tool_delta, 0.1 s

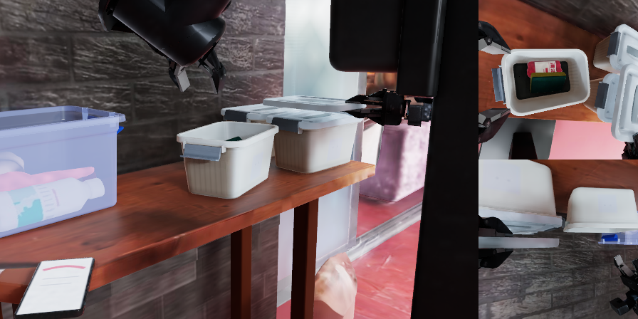R 280 147 1192, -96 0 28, 0 -100 0, 14. L -75 86 968, 24 89 38, 85 -1 -53, 77. Camera 317, 0 23 97, 100 -1 0

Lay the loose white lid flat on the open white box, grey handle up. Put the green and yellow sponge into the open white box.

R500501500500499499486 L497499494501500500501
